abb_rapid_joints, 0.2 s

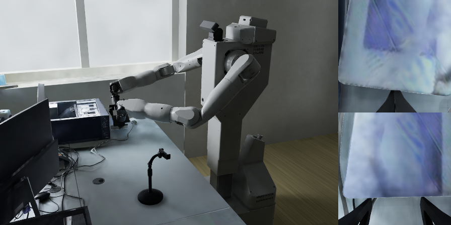R joints -47 -54 55 71 -11 -7 75, 643 -344 39, 2 51 -86, 100 -4 -1, 60. L joints 48 4 -52 -60 -14 35 67, 663 -180 36, 1 -53 -85, -100 -2 0, 0. Torso joints -380. Base. Head 0 50. Camera 1031 1816 869, -31 -89 -34, -94 33 0
T_ROB_R: MoveAbsJ [-47.1,-53.8,55.4,71.0,-10.6,-6.9,74.6], vmax, fine, tool0;
T_ROB_R: g_MoveTo 59.8;
T_ROB_L: MoveAbsJ [47.9,4.0,-51.8,-60.3,-14.3,35.4,67.1], vmax, fine, tool0;
T_ROB_L: g_MoveTo 0.0;
Set_torso [-380.0];
Set_base [0.0,0.0,0.0];
Set_head [0.0,50.2];

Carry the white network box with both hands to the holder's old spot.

T_ROB_R: MoveAbsJ [-48.1,-54.5,54.9,72.2,-11.1,-8.1,75.9], vmax, fine, tool0;
T_ROB_R: g_MoveTo 60.1;
T_ROB_L: MoveAbsJ [49.0,4.4,-51.6,-62.1,-14.3,36.9,68.4], vmax, fine, tool0;
Set_head [0.0,50.3];
